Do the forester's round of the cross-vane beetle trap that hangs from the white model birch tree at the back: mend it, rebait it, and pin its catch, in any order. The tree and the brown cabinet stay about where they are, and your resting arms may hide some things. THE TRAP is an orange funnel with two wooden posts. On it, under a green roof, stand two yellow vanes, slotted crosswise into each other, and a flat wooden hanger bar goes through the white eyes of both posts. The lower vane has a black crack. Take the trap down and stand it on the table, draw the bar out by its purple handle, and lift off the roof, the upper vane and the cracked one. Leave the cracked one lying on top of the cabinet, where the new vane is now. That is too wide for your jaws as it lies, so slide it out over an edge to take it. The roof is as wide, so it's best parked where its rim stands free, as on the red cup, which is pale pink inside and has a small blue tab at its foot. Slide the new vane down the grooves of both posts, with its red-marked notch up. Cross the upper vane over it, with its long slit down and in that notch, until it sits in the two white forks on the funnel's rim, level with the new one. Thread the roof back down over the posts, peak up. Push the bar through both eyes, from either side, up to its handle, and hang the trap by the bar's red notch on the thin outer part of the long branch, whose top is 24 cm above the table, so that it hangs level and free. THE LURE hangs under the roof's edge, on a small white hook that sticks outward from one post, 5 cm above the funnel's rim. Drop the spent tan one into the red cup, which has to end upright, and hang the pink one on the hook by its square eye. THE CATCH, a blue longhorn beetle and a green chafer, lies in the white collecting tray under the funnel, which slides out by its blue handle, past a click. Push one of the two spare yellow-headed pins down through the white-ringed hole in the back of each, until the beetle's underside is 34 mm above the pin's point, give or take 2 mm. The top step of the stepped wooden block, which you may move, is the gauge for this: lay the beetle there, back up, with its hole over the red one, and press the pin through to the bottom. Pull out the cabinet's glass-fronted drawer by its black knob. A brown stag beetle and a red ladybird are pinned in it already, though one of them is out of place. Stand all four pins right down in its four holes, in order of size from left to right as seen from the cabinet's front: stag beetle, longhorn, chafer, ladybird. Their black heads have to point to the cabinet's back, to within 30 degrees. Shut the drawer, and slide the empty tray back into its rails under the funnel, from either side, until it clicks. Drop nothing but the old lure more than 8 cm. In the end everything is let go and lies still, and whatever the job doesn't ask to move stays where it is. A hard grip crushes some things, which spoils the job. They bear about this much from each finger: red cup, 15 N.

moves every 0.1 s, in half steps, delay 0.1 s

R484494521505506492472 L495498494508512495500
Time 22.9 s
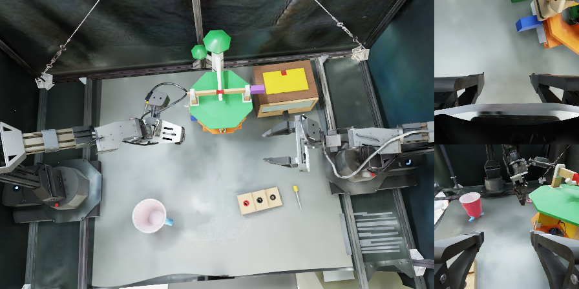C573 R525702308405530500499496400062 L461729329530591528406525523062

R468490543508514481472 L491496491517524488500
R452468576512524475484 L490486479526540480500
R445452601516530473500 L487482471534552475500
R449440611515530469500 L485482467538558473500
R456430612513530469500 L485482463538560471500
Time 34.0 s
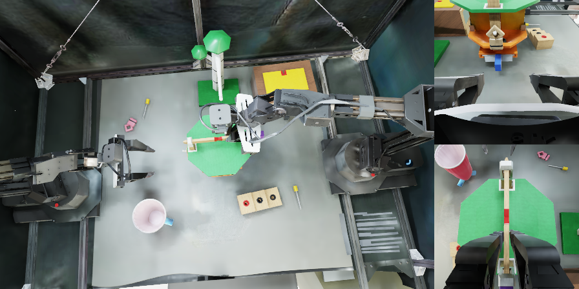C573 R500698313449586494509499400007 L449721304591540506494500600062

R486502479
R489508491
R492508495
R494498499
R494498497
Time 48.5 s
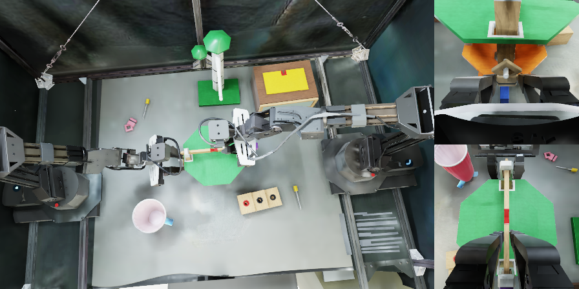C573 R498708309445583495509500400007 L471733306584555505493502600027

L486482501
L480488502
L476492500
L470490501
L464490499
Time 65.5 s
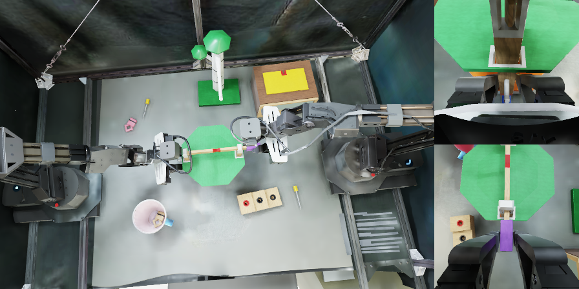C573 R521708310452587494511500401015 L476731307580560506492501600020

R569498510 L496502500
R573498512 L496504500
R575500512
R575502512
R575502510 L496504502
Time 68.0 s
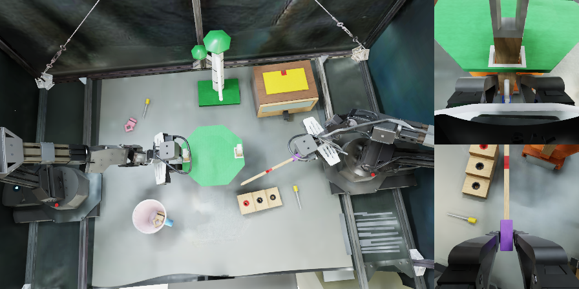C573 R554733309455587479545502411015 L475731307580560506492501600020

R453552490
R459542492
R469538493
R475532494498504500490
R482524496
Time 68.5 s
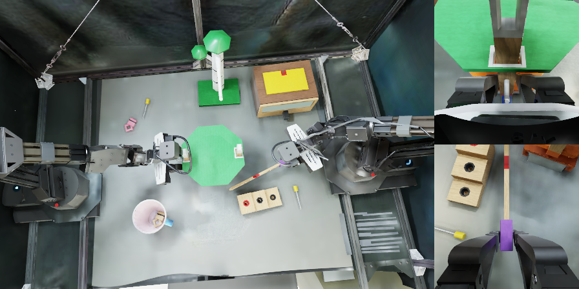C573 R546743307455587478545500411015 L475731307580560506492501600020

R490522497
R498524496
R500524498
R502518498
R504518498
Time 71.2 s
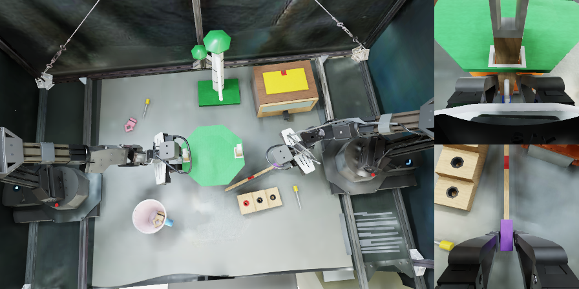C573 R544749307455587478543500410016 L475731307580560506492501600020

R504502498
R504502498
hold
R502502500
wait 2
R502506496
R500512496496502500490
R502516496
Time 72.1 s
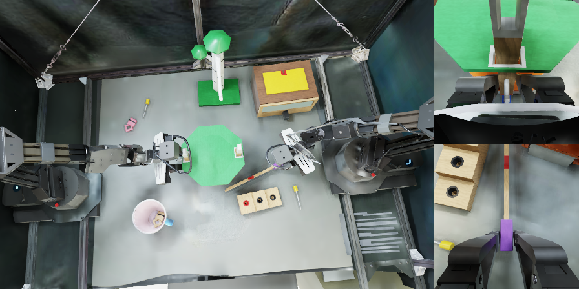C573 R545750306455586478544500410016 L475731307580560506492501600020

R502518498496504500490
R502512500
R502512502
R502516502
R500518504
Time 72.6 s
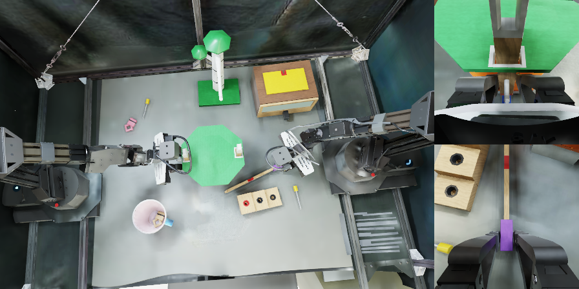C573 R544752306454586477544499410016 L475731307580560506492501600020

R502518502
R502518504
R500500500500500500490
R500500500500500500490
R500500500
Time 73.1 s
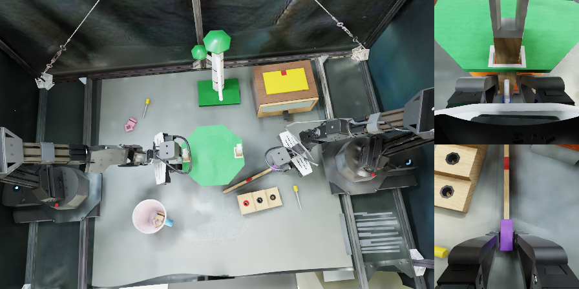C573 R543754306453585477544499410016 L475731307580560506492501600020

hold
hold
R500500500500500500527 L500500502500500500514
R500500500500500500527 L500502500500500500513
R500500500500500500521 L502498500500500498510
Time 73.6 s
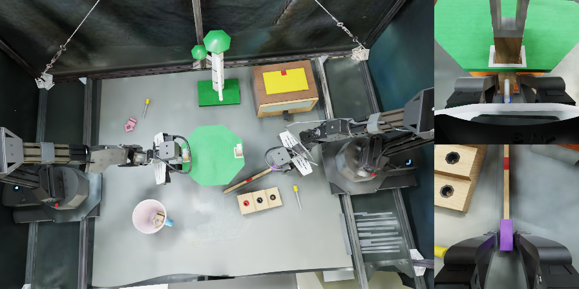C573 R543754306453585477544500410037 L475732308579561507491501600030

L505496494
L505494492
L507494491
L507494491
L507494491
L507494491
L507494491
L507494491
R502488500 L489480491
R502476500 L471468488
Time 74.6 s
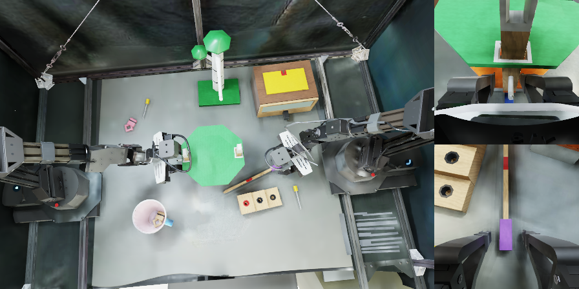C573 R543754306453585477543500410041 L474732308579561507491501600031

R500456500 L455458490496500496500
R496444500 L445462493494500497500
R468432505499504516500 L444476497475494490500
R444428507496512528500 L446488497456490484500
R419420513493524541500 L460488501442490479500
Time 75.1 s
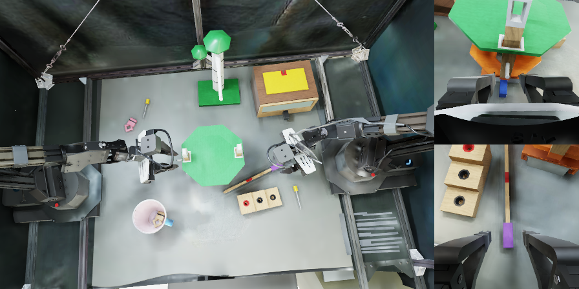C573 R542744305450583476541499409041 L464725306582557502487515598031

R403412518492534549500 L474482506436492477500
R402406523488540545500 L487474515432496478500
R408406524485542539500 L496468520430498478500
R421430519488532529500 L502464528430500480500
R437456512492522519500 L509460533430502480500
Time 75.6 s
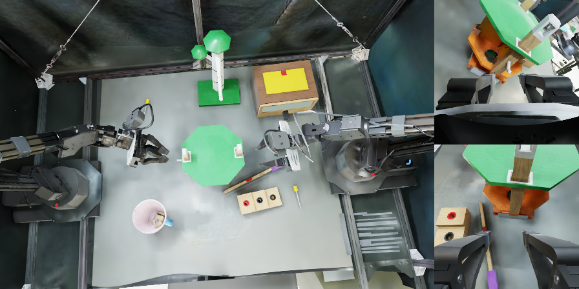C573 R524728309423563488518503402041 L459720310590540483486565575031

R450484504493512511500 L513462533430504480500
R456500504495508506500 L517462533430504482500
R460506501494506505500 L523464530434506484500
R460506499494504505500 L525464528438506483500
R472500498 L526474522449506486500
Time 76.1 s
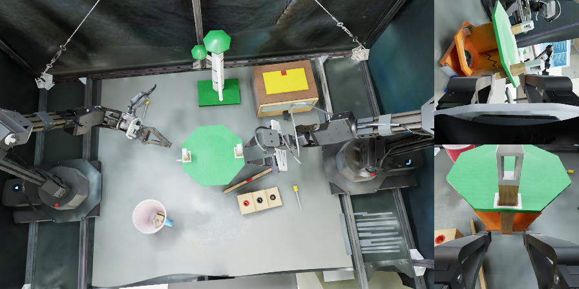C573 R516728310420559492511502401041 L462714316593514467495596528031

R480492498 L524480520459506488500
R486488499 L521498514473506492500
R488488499 L521510506485504493500
R488486497 L520520500495502494500
R490488499 L520524494
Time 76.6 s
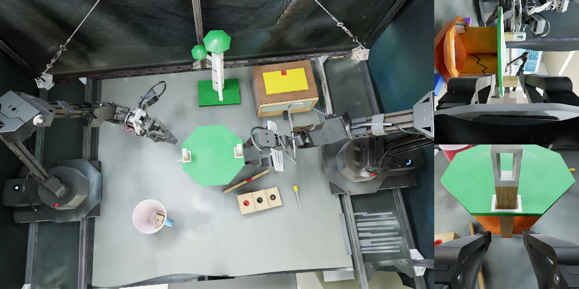C573 R514729310419559492510500400041 L465714320593500463500600501031

R488486499 L515514491
R490490499 L511502493
R488486499 L508494495
R490488499 L508492495
R490488499 L506492497
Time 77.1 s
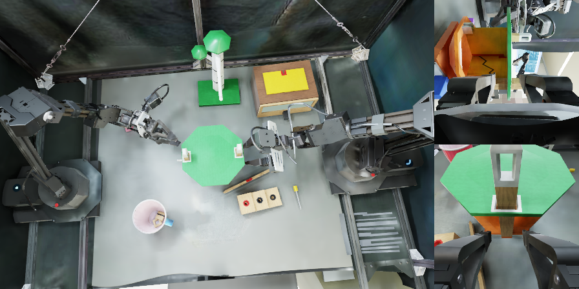C573 R514729310419559492510500400041 L467718320593499463501600500031

R490488499 L508492495
R490488499 L508492495
R490488499 L506494495
R488488499 L506494495
R490488499 L506494495
R490488499 L506492495
R490488499 L506492495
R490488499 L506492497
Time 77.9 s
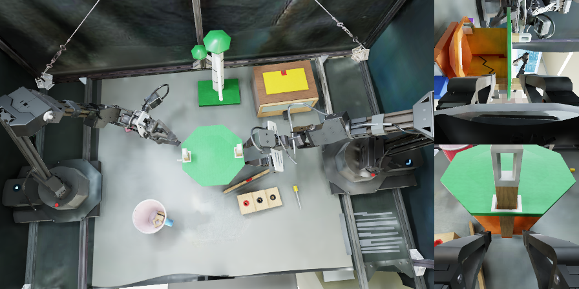C573 R514729310419559492510500401041 L467718320593499463501600500031

R490488499 L506492495
R490488499 L506492495
R490488499 L506492495
R490488499 L506494495
R490488499 L506494497
R490488499 L506494495
R490488499 L504494498
R490488499 L504494498
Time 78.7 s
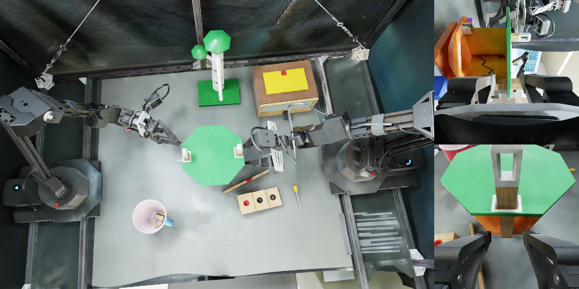C573 R514729310419559492510500401041 L467717319593499462501600501031

R490488499 L504494496
R490488499 L504496498
R490488499 L504494498
R490488499 L504494498
R490488499 L504494498
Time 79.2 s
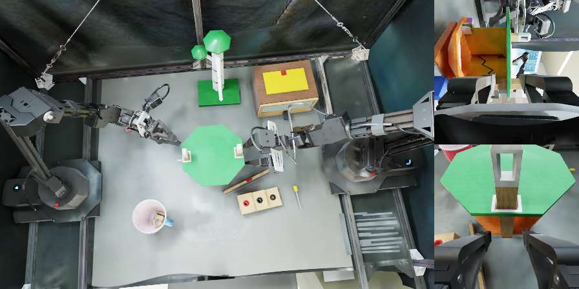C573 R514729310419559492510500400041 L467717319593499462501600501031

R486488499 L510492497
R480490500 L513492493
R480490500500500504500 L515492493
R478490498 L517490492
R476490496501500506500 L518490494
R478488496501500506500 L516490495
R478490496499502506500 L516490495
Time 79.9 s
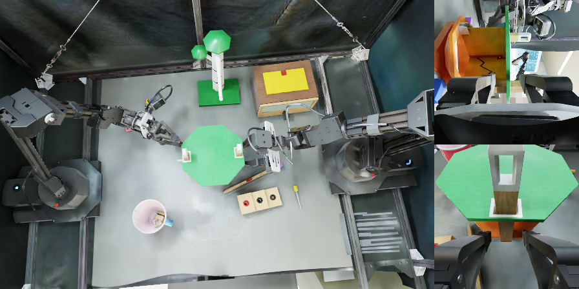C573 R511730310419558493510501400041 L470717318593499462502600501031

R476492498499502506500 L519490492502502496500
R478490498 L517490492
R478492498 L517492492
R476492498 L518494494
R480492498 L515496493
